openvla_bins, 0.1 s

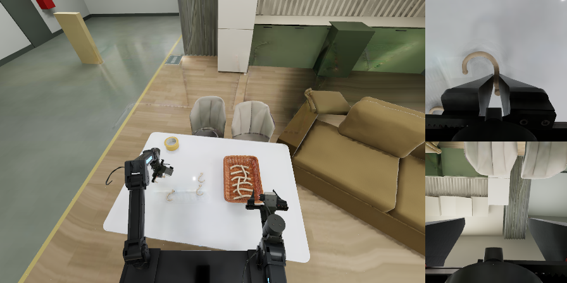R 231 229 766, 9 -66 75, -100 -3 9, 86. L -353 238 1150, 2 67 74, 21 -73 65, 7. Camera 1052, -1 -66 -75

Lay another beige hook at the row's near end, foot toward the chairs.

128 128 128 128 128 128 255 137 131 123 128 123 122 0
